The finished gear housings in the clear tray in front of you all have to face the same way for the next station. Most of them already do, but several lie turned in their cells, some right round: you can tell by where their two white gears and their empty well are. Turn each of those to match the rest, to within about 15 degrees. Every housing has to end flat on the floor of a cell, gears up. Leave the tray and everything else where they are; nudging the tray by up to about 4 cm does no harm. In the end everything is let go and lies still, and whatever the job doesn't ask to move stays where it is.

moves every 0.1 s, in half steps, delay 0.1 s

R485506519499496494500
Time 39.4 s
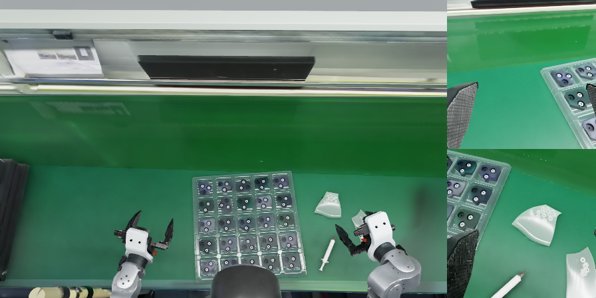C568 R577725295467560573593504538083e580721235 L455727298523532592597497477082e439712210

R468512539498492488500
R437524557493480470500
R417536566488470455500
R402546562483460446485
R393554555478456444485
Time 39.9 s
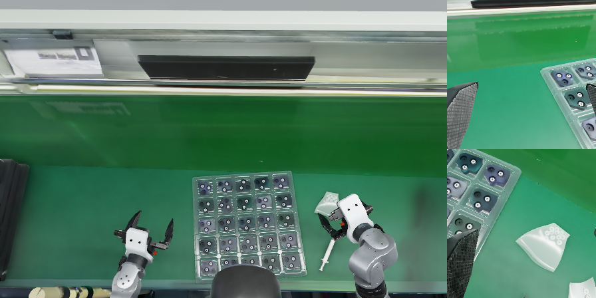C568 R563729308469569565584487553076e579718247 L455727298523532592597497477082e439712210

R392560544474454446477
R395564541472454445485
R398564537472452447477
R396566534470450450484
R397564531470448455491
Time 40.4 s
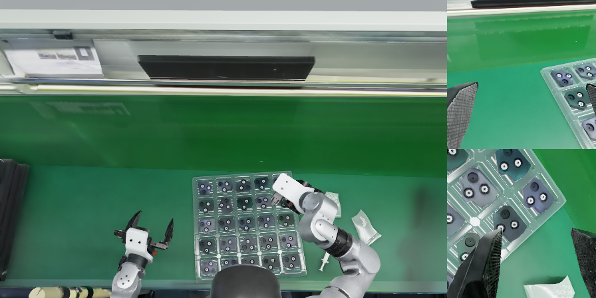C568 R537739318479589541548473583040e569708271 L455727298523532592597497477082e439712210

R396558534472446458500
R396556534470444464500
R400550538471446466500
R416538534476452474500
R434528530481462481500
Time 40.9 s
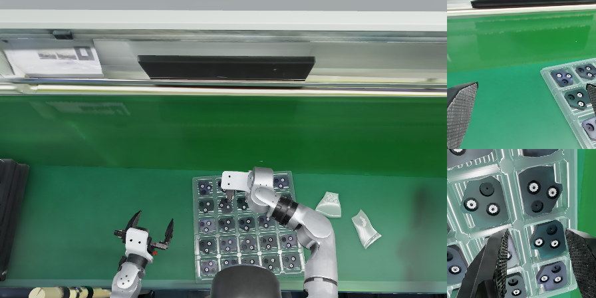C568 R511752323491599512501488599039e544702283 L455727298523532592597497477082e439712210

R474524524490482489500
R498524517497492495500
R513518516
R502510512
R497502508
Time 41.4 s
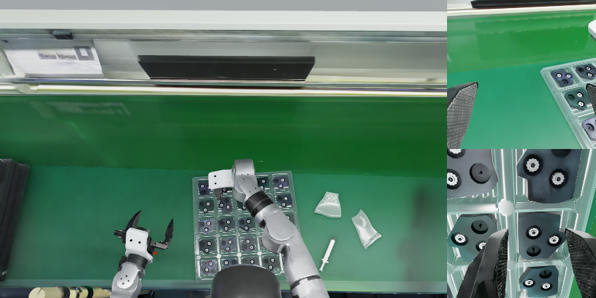C568 R508759325495600505494494600039e527701281 L455727298523532592597497477082e439712210

R499492512
R498488510506498499500
R497488511505498497500
R497486511505498497500
R498488510e504494503
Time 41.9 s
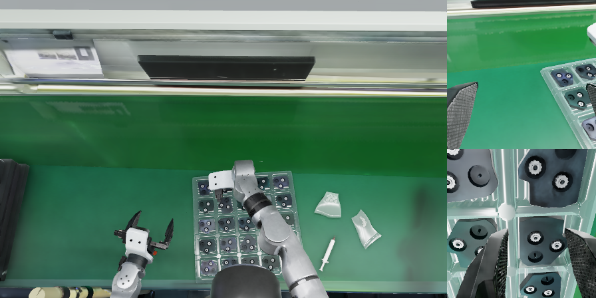C568 R508760325495600506494494600039e525701281 L455727298523532592597497477082e439712210

R497490508e506496503
R496492505e509498504
R498496501e511500503
Re512502505
Re511502503
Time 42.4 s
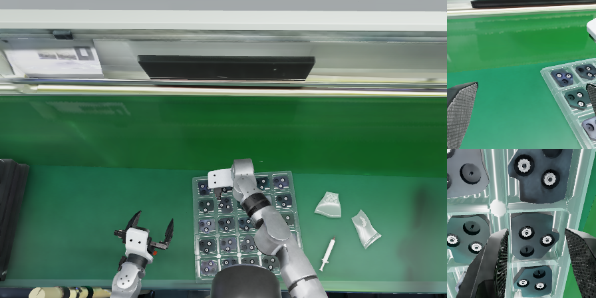C568 R508758327496600508494492599039e525700281 L455727298523532592597497477082e439712210

Re511500503
Re511500503
Re512500505
Re511500503
Re511500503
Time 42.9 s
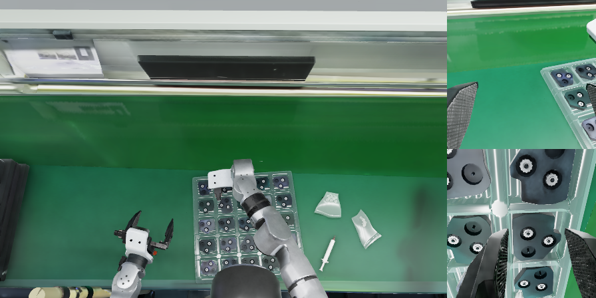C568 R508758326496600508493492599039e525700281 L455727298523532592597497477082e439712210

Re511500503
Re511500503
R499504503503500501500
R499506503506500503500
R499510503e526526502
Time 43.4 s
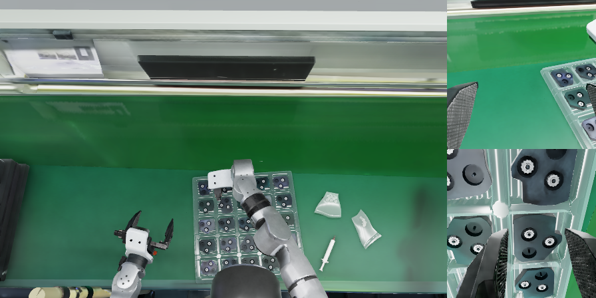C568 R508759326495600507493492599039e525701281 L455727298523532592597497477082e439712210

R501506506507500501500
R502508504
R501512502
R503514501e482492496
R502508499
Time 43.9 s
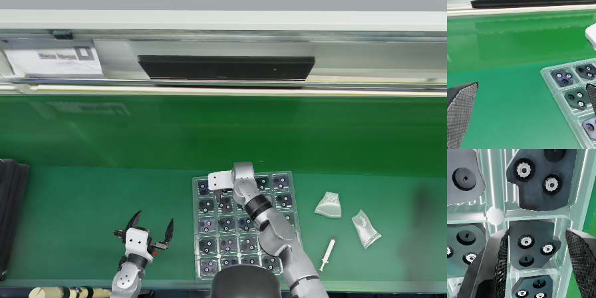C568 R508761327495599512493488599039e528704281 L455727298523532592597497477082e439712210

R501504497
R501502497
hold
hold
hold
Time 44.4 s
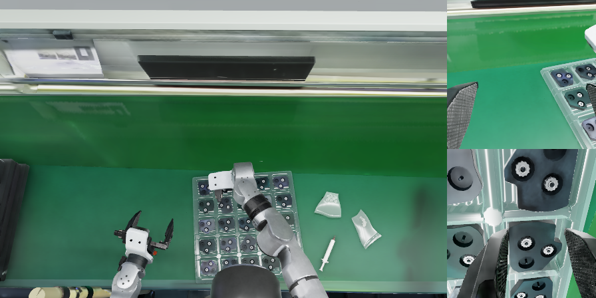C568 R508761327495599512493488599038e526703280 L455727298523532592597497477082e439712210

hold
R501502497497500499488
R501502497497500499488
R501500502500500500493
R500498500500500500493
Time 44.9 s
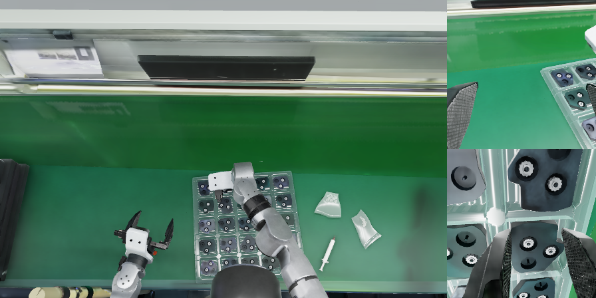C568 R508761327495599510493489599034e527703280 L455727298523532592597497477082e439712210

R501482502500500500493
R500466500
R502462495504478498490e560520512
R509466491506456495490
R505472484509422491490
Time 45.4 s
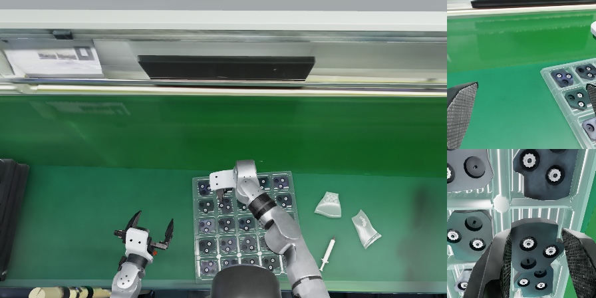C568 R510757325495600508485491598034e534704282 L455727298523532592597497477082e439712210

R501478477508398489490
R504482478507386487490
R505486479507382487490
R504490482505382488490
R508488489504382491490
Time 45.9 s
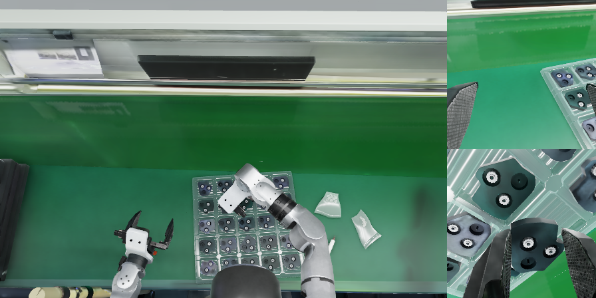C568 R513755320499600509418494557034e544704283 L455727298523532592597497477082e439712210

R506488495503382492490
R511492499502384490490
R514496502503386487490
R518502500500386487490
R529506503498390483490
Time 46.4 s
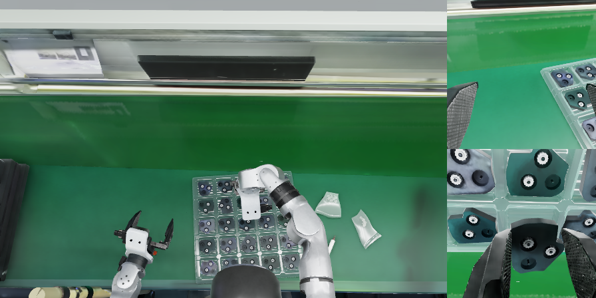C568 R511753321493599512405497470034e540695285 L455727298523532592597497477082e439712210

R540506508500394478490
R542506521504394478504
R525504527506388481500
R516504535507388483490
R509502538508386485490
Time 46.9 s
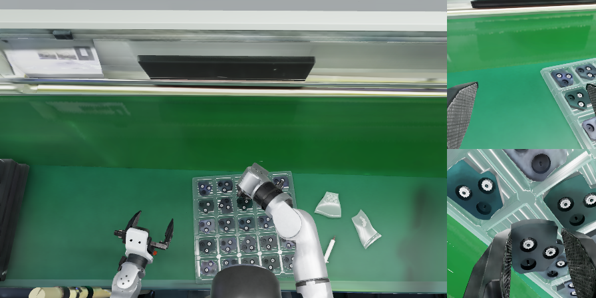C568 R515756322496600508458506409034e534690285 L455727298523532592597497477082e439712210

R503502541507404487504
R499502537506420490500
R501498533508456494490
R509494527507482496490
R507490519506498499504
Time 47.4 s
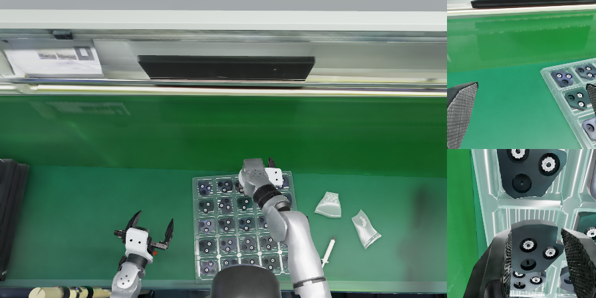C568 R514759326497600508509508401034e532693284 L455727298523532592597497477082e439712210

R504488516506502499500
R506486515506504499490
R506484517506504499490
R504484516506502499504
R504486516506502499500
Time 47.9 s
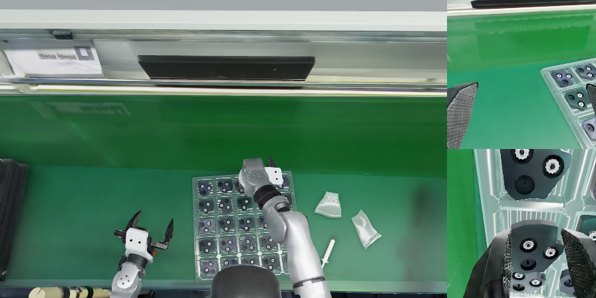C568 R514759327497600509509509401034e532693284 L455727298523532592597497477082e439712210

R504490512504502500490
R503494505
R501498502500500500504
hold
R500500500500500500490
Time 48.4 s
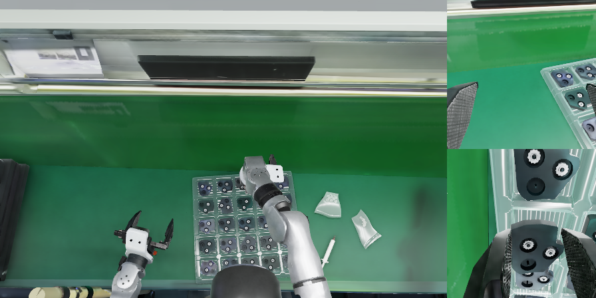C568 R515757329497599511508511401034e532693284 L455727298523532592597497477082e439712210

R500504496
R500506496497500499504
hold
R501500502500500500490
hold
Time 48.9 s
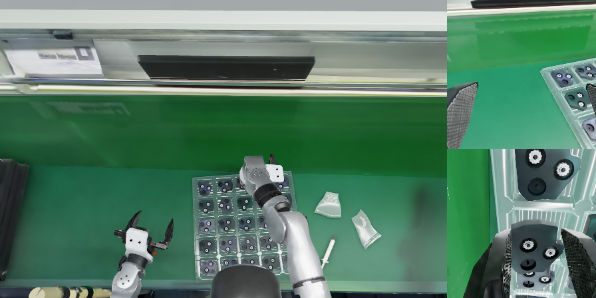C568 R515757328497599510508511401034e531693284 L455727298523532592597497477082e439712210

R499502498500500500504
hold
R501498502500500500490
hold
R501498502500500500504
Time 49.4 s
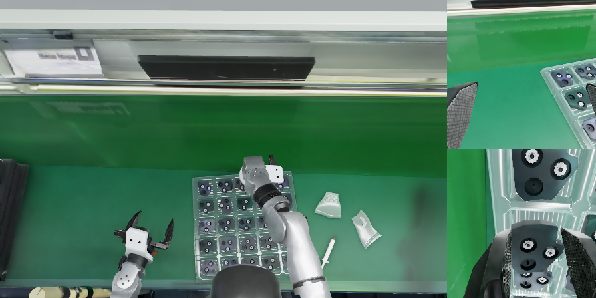C568 R515757328497599510508510401034e531693284 L455727298523532592597497477082e439712210

hold
R499502498500500500490
R501504497
R503508494500500500504
R504506498
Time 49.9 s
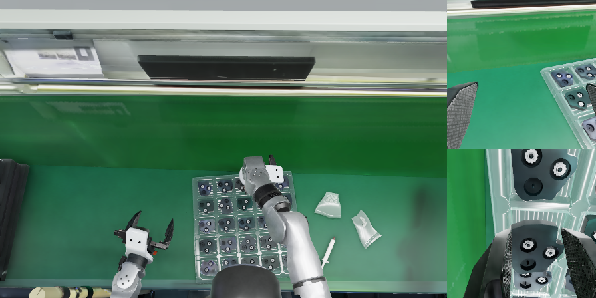C568 R515758327497600510509510401034e532693284 L455727298523532592597497477082e439712210

R499506498501500502490
R496506502
R496510500501500502504
R496510500
R495508498500500500490
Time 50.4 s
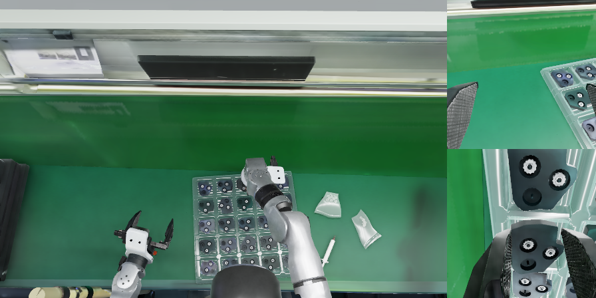C568 R516760328497599510508510401034e532694284 L455727298523532592597497477082e439712210

R497508499
R499508498500500500514
R499506498500500500506
hold
hold
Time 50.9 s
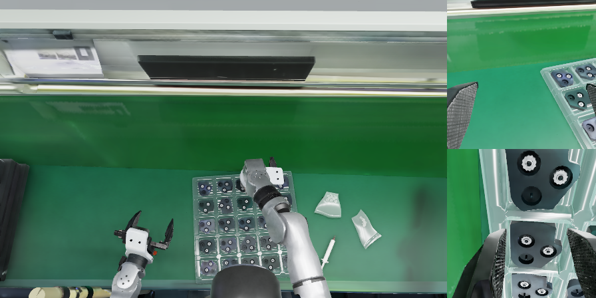C568 R515761327497599510508511401040e532695284 L455727298523532592597497477082e439712210

hold
hold
R499490498
R500480496
R497470486498512501500
R493470477497522504500
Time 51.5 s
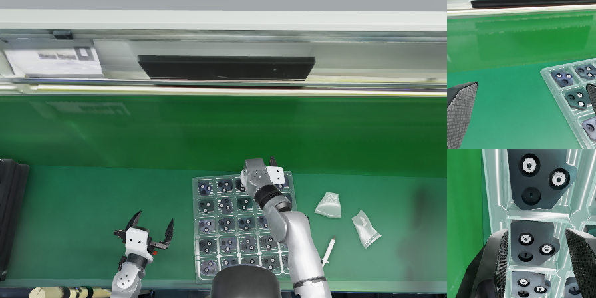C568 R516758327498599511508511401039e532691284 L455727298523532592597497477082e439712210

R481482442495556507500
R476492418493582508500e500446496
R472498393488600508500e505460497
R471500387486604507500
R467500380482604509508
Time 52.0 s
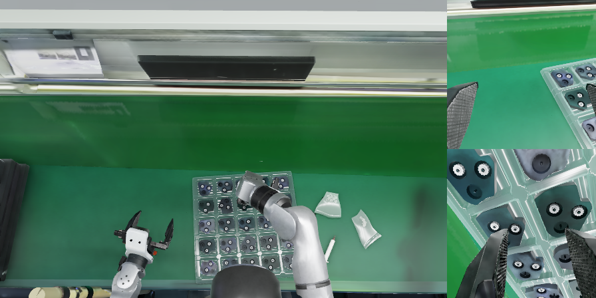C568 R513755314500599513452511413039e535682284 L455727298523532592597497477082e439712210

R463496380485602510508
R460496379486604512505
R457498383486606512500
R460500383487606509500
R464500388488606506500e511534503
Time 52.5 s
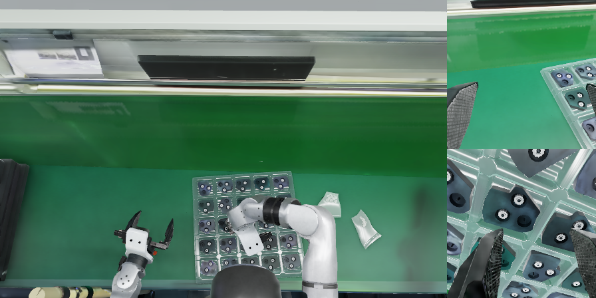C568 R507755292502600506404503471047e542683285 L455727298523532592597497477082e439712210

R466500391489608506500e494550505
R465498394492606506500
R468492413496588505500
R479492432496574505500
R485502463498544505500
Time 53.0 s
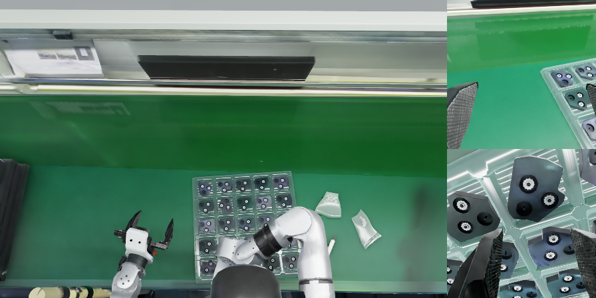C568 R502757273503600499409503541047e538692285 L455727298523532592597497477082e439712210

R490512480498520505500
R491508491498504505500
R491502491
R489498492
R488496490
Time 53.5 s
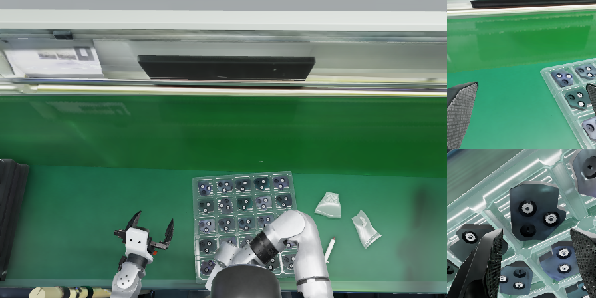C568 R502759271503600499413503550047e536696285 L455727298523532592597497477082e439712210

R490496489
R490496489
R491496491
R491496496
R495498496
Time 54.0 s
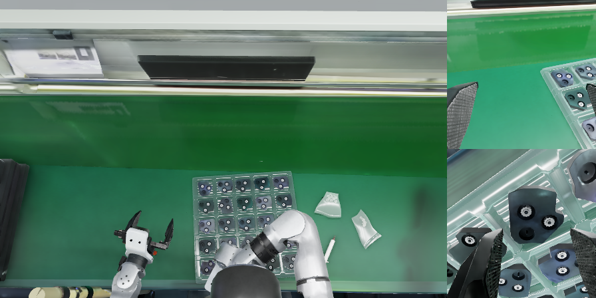C568 R501759270501600498413502549047e536696285 L455727298523532592597497477082e439712210

hold
hold
hold
hold
R500506500
R500510500
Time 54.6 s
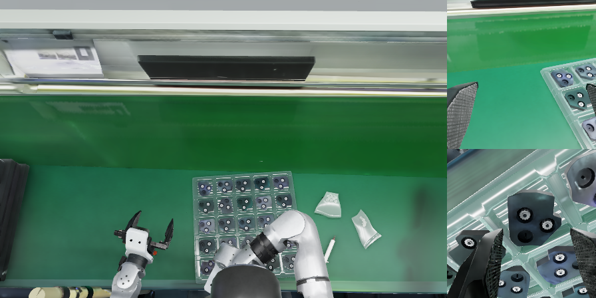C568 R500759270500600498413501549047e536696285 L455727298523532592597497477082e439712210

R500510500
R503510501
R502512499
R503514501
R503512501
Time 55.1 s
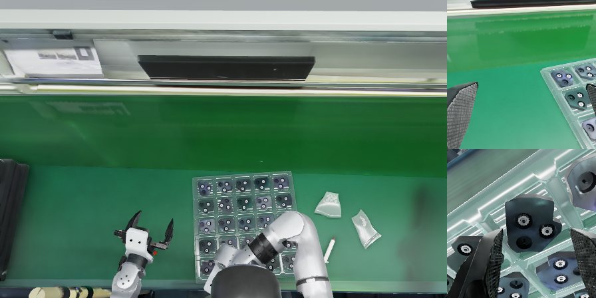C568 R500761270500600498413501549047e536698284 L455727298523532592597497477082e439712210

R503508501
R502504499
R500504500
hold
hold
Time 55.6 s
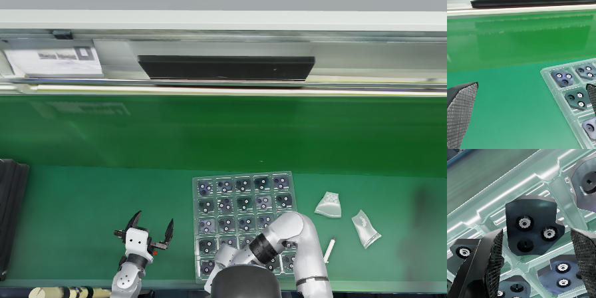C568 R501761270500600498413501549047e536698284 L455727298523532592597497477082e439712210

hold
hold
R500500500500500500487
R500500500500500500487
R502500499499500498492
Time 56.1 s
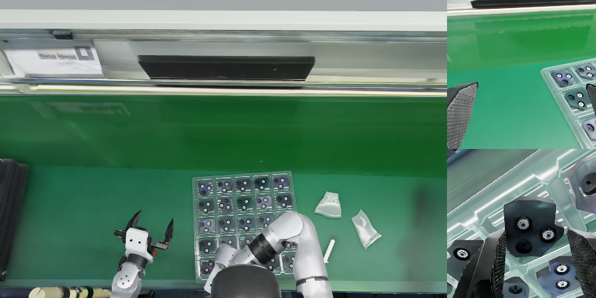C568 R500762270500600498413501549040e536698284 L455727298523532592597497477082e439712210

R502498499501502497494
R503482501501502497494
R500500500500500500494
R500500500500500500504
R501504502
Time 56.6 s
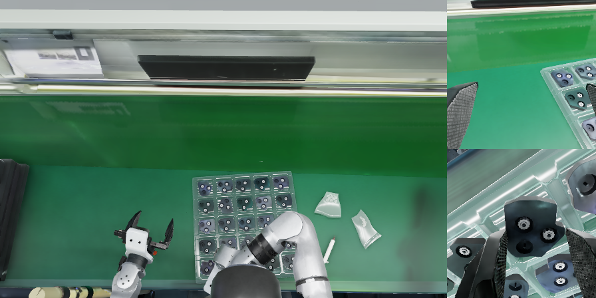C568 R500761270501600498413502549040e535698284 L455727298523532592597497477082e439712210

hold
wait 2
R501496502
R501492502
R500478500
R498468501
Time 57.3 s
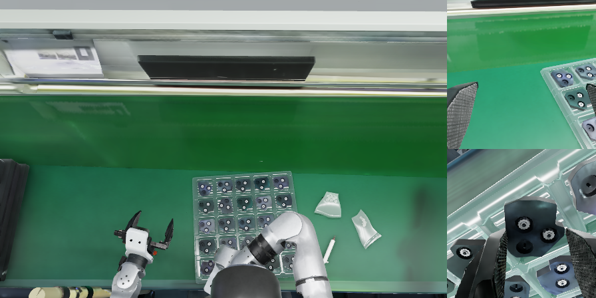C568 R500760270500600499412501548040e536696284 L455727298523532592597497477082e439712210

R501472502500480500500
R503482501500456500500
R502492499498422501500
R502498495497398499500
R503502496498386496500
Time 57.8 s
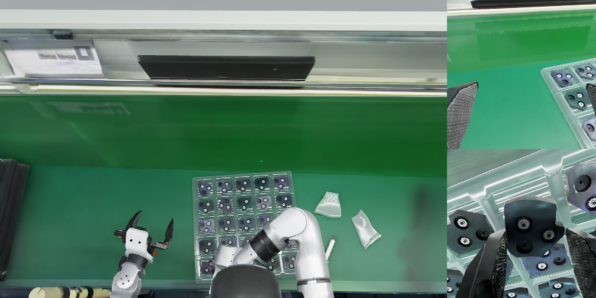C568 R499756270499600500401499512040e536690285 L455727298523532592597497477082e439712210

R504504495498382496500
R507504496498382496500e499486498
R508502498499382498500e495492498
R507500501501382497500
R505500502501382497500
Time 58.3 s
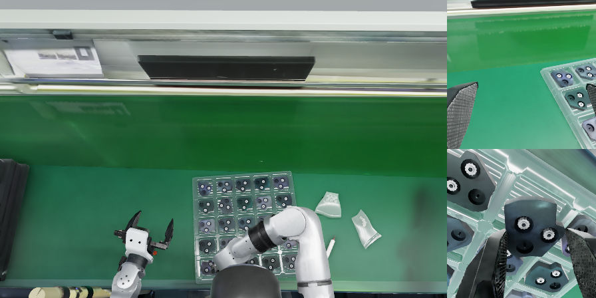C568 R500756269500600500428500430040e535684285 L455727298523532592597497477082e439712210

R507502501501382497500
R508502503501384497500
R506502503501402497500
R505500506503420496500e493514499
R505508509502456499500e501522502
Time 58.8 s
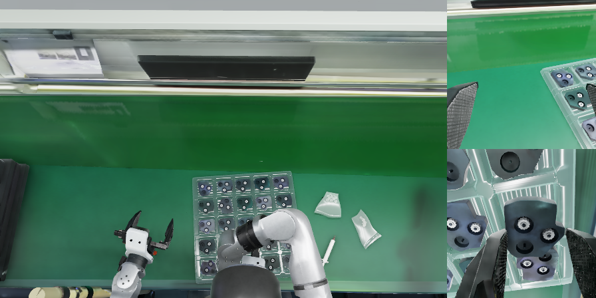C568 R500757268501600500501500400040e530683283 L455727298523532592597497477082e439712210

R502514508502482499500
R499512507
R499506503
R504504503
R504502500
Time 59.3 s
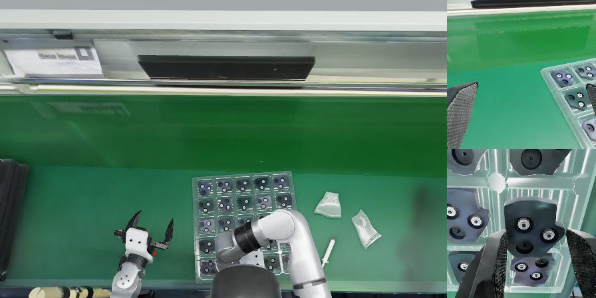C568 R500758269500600501510501400040e529685284 L455727298523532592597497477082e439712210

R504502500
R504502500
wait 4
R501498497
R500496496
R499500498
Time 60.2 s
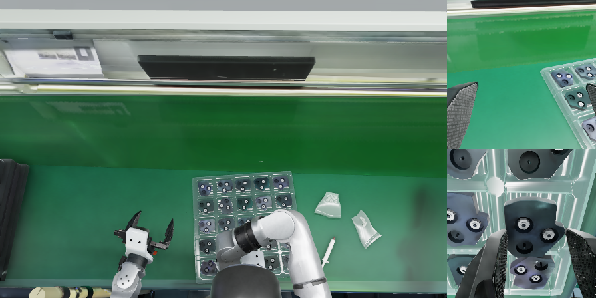C568 R501758268501600501508500400040e529686284 L455727298523532592597497477082e439712210

R497502499
R498506501
R497510499
R497510499
R496508502
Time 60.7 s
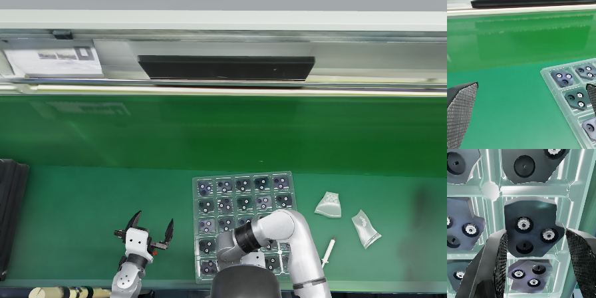C568 R501760268501600500508500400040e529686284 L455727298523532592597497477082e439712210

R496508502
R496506502501498502514
R497504499501498502507
hold
hold
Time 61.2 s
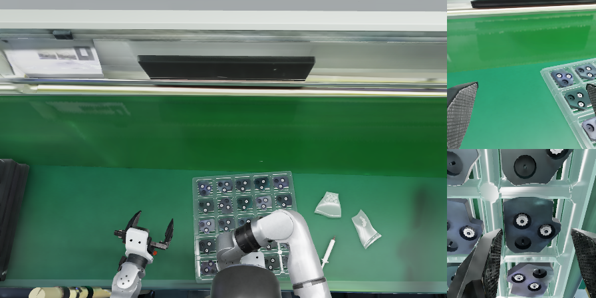C568 R501760268501600500508500400047e529687284 L455727298523532592597497477082e439713211

hold
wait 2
R498490501 L512504523504506516500
R498478496 L523506549507510530500
R513466503500504500500 L540520565502522555500
R524460503498510501500 L548536563492528572500
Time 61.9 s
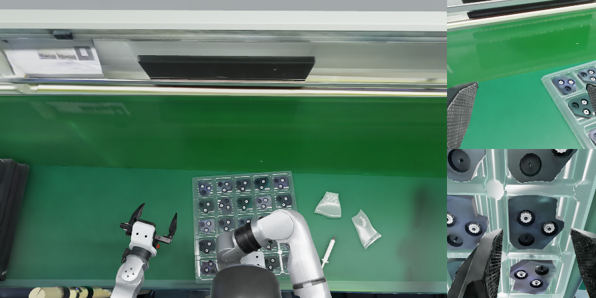C568 R501758269501600502508502400047e533685284 L459726306525531592595513470082e435712219

R566462520498526501500 L549550538480536578485
R600466527496536500500 L544560511471538576485
R622468536496544500518 L537566476464544570477e478420583
R627474529495540498518 L539564453460548566485e490424577
R627476531496538497528 L537570424450552555477
